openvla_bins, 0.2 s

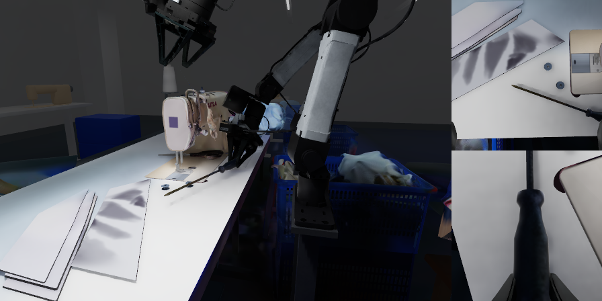R 26 32 784, -37 89 -27, -82 -18 54, 23. L -96 -180 532, -44 83 33, 26 -24 94, 98. Camera 265, 0 -97 -25

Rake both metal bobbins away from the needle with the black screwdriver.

130 131 129 127 129 127 0 128 128 128 128 128 128 255
